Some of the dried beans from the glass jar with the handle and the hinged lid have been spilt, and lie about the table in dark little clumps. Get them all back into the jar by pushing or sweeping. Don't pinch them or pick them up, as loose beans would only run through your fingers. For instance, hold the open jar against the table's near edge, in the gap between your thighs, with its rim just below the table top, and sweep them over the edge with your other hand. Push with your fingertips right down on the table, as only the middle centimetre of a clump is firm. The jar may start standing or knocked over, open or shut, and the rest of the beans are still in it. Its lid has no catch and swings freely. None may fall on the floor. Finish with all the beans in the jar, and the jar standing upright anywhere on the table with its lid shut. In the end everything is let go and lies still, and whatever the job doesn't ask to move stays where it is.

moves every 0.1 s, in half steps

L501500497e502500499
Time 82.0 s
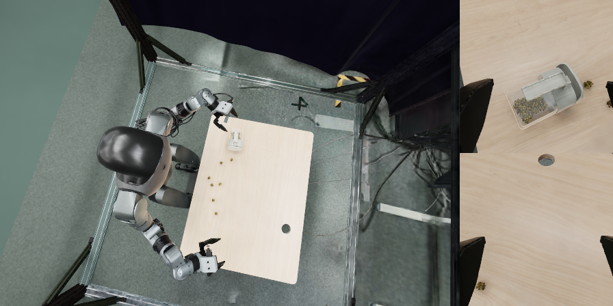C578 R491707193578560518518506402082e425691213 L502711326565559452445492417082e435696331

L503502490500504500500e504500501
L507504478501508502500e510502499
L511506465501514502500e515502499
L514510455501520504500e521502499
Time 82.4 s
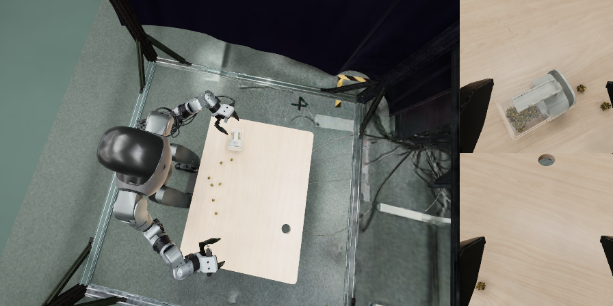C578 R491707193578560518518506402082e425691213 L503711321561558447440491420082e437696331

L514514447501524504500e525502498
L514514436504528505500e528502497
L510514425506532504500e532500495
L508516417508536504500e537500496
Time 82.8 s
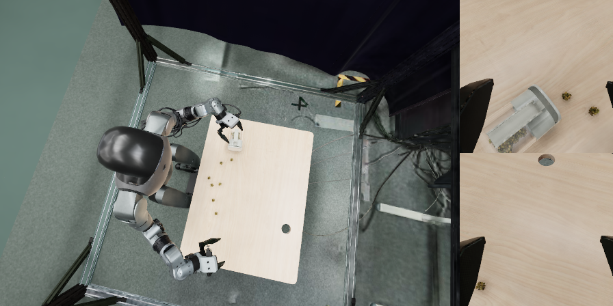C578 R491707193578560518518506402082e425691213 L506713309550560438427491432082e442697331

L505520414510538505500e538498493
L501520411514542504500e542496494
L495520411518544502500e544494493
L489524411520546504500e545494491
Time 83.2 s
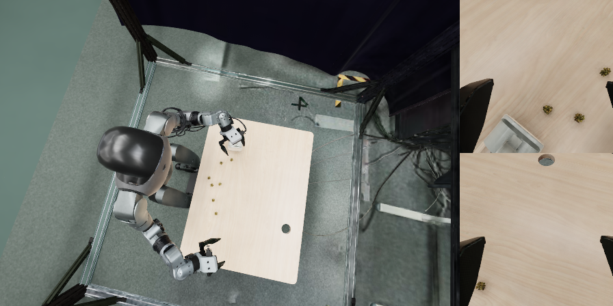C578 R491707193578560518518506402082e425691213 L505716293532565431412493452082e449696329

L484526415524548502500e547492488
L478530423528548501500e547490488
L473532433531548498500e543486490
L470534443535548497500e543484490
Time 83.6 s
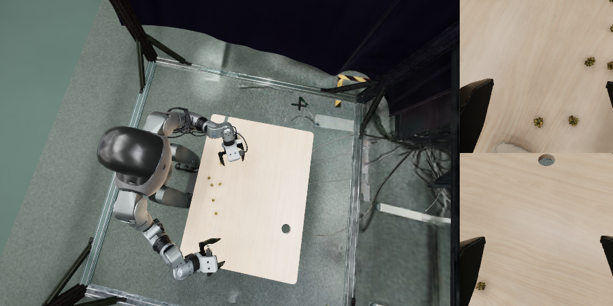C578 R491707193578560518518506402082e425691213 L502720281513575436402499478082e458694327

L469538453536548494500e543482490
L471540465540548493500e543480490
L473542477541546490500e540480488
L478542491545544489500e540478488
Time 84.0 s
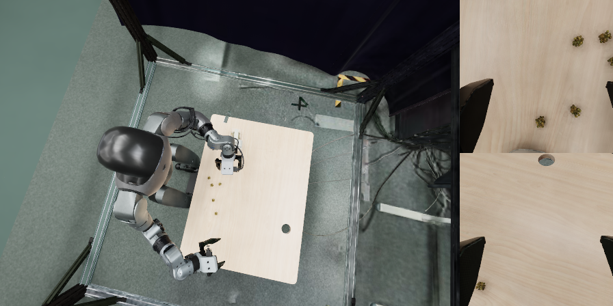C578 R491707193578560518518506402082e425691213 L497727275500588452400505508082e465691326

L482542504544540487500e537476490
L489540517546538486500e535476490
L494538525545536485500e531476492
L501534534545534483500e531474492
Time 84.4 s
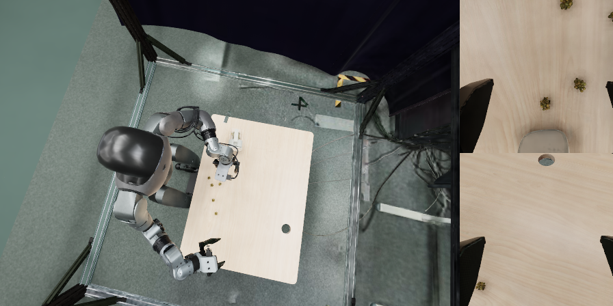C578 R491707193578560518518506402082e425691213 L494733278499597477406506532082e471686324

L508530542545532483500e528474495
L514524546543528483500e525474494
L521520548540526482500e523476494
L524514551538522481500e520476495
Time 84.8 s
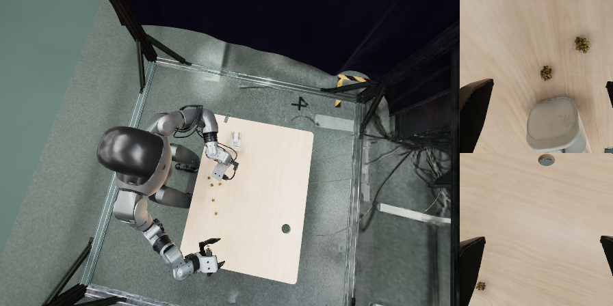C578 R491707193578560518518506402082e425691213 L495738286505600502413503550082e475682323

L526510550536520481500e518478496
L527504548532518483500e516480497
L529500543528516484500e514480497
L527496537523512486500e512484498
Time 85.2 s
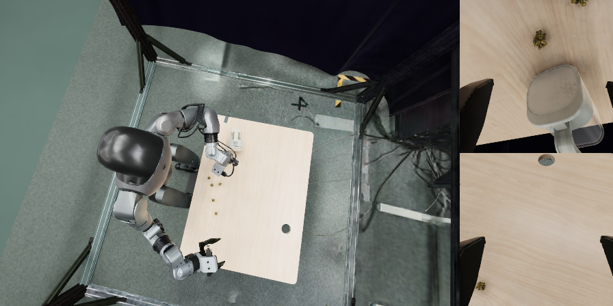C578 R491707193578560518518506402082e425691213 L498739295513597519419499559082e478679323

L527496529519510487500e509486497
L524494521513508489500e508490497
L521492512509504490500e506492498
L518492504504502492500e504494499
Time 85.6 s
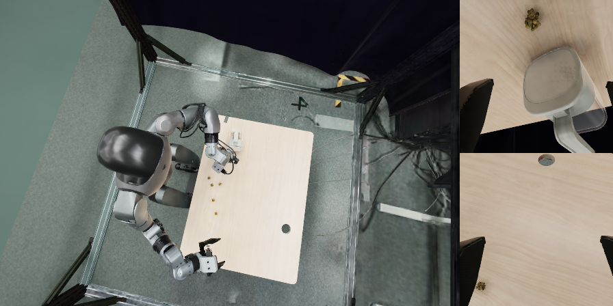C578 R491707193578560518518506402082e425691213 L499740299517595526422496563082e478678323

L516490499502500493500
L516490497500500494500
L516490497498500494500
L515492495498500494500
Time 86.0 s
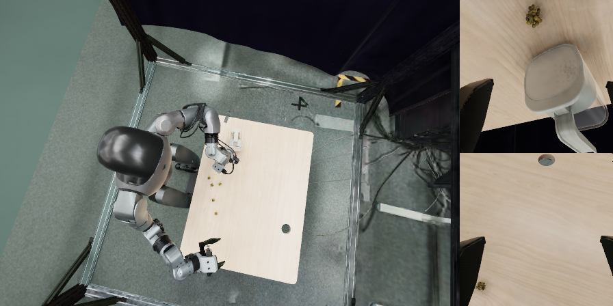C578 R491707193578560518518506402082e425691213 L500739299518595527422497563082e479677323

L513492495
L509494497
L506496498
hold
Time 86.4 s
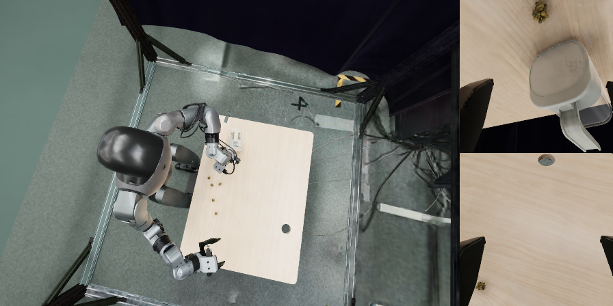C578 R491707193578560518518506402082e425691213 L501739298519594527422498563082e479677323

hold
hold
L501522504496490501460
L504542507493482504460
L504558511492474507460
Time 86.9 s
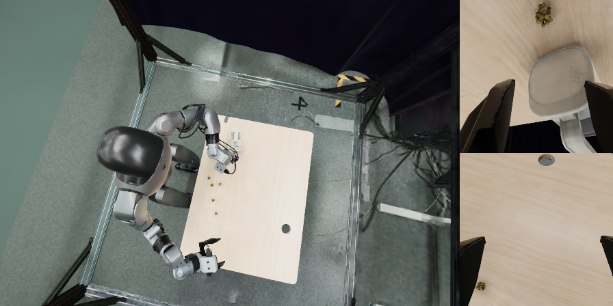C578 R491707193578560518518506402082e425691213 L502743299518595525418500558044e478679322

L504560511490472508460
L504560511490470508471
L504556511489472506486
L503540509493480504500
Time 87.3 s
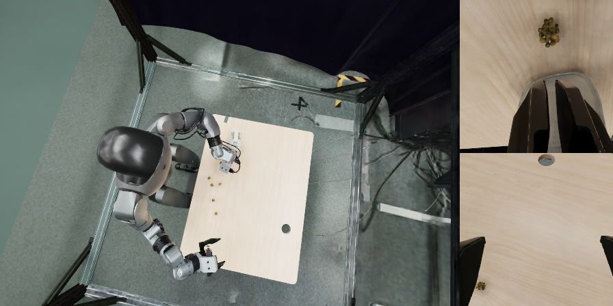C578 R491707193578560518518506402082e425691213 L503752300511597522410500544006e475684319

L500534506495484504500
L496532501495486504500
L492532501496488506500
L493526504496488506500
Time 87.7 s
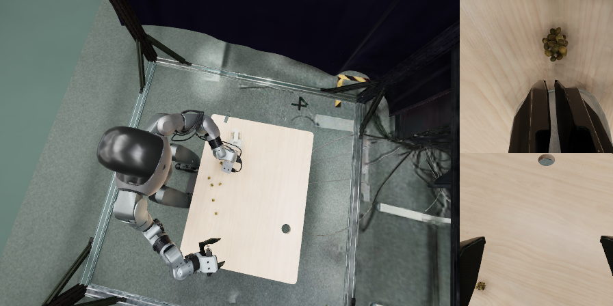C578 R491707193578560518518506402082e425691213 L503757301508598520407500537006e474686317

L494522502497490505500
L492522501497494503500
L492520501
L492520503
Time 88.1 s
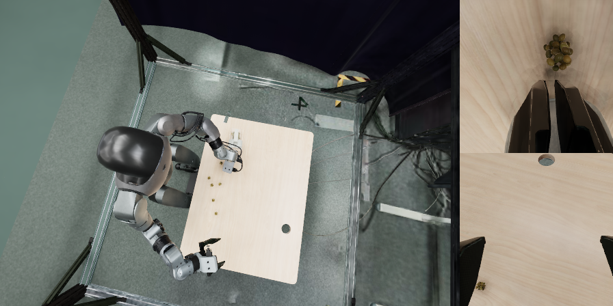C578 R491707193578560518518506402082e425691213 L503760301507598519406500534006e473688316

L494518500
L492514501
L492510501
L492506501
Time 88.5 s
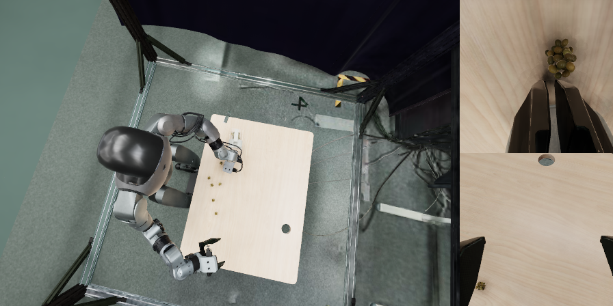C578 R491707193578560518518506402082e425691213 L504761301507598519406500534006e473688315

L492506501
L492506501
L491506499
L491506499
